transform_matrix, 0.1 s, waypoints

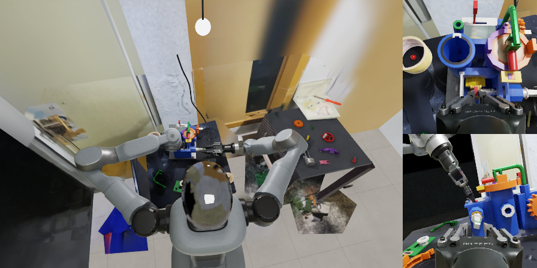R 455 -26 84, 5 100 -5, 98 -6 -21, 32. L 469 120 113, 35 -5 -93, -6 -100 3, 8. Camera -173 16 1247, 54 -3 -84, -8 -100 -2
right matrix: 0.212 0.976 0.052 0.455 0.035 -0.061 0.998 -0.026 0.977 -0.209 -0.048 0.084; gripper: 0.032
left matrix: 0.933 -0.062 0.355 0.469 -0.047 -0.998 -0.051 0.120 0.357 0.031 -0.933 0.113; gripper: 0.008

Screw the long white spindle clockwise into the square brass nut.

right matrix: -0.137 0.986 0.092 0.457 0.123 -0.076 0.990 -0.027 0.983 0.146 -0.111 0.087
left matrix: 0.934 -0.058 0.353 0.470 -0.043 -0.998 -0.051 0.121 0.355 0.033 -0.934 0.114; gripper: 0.000
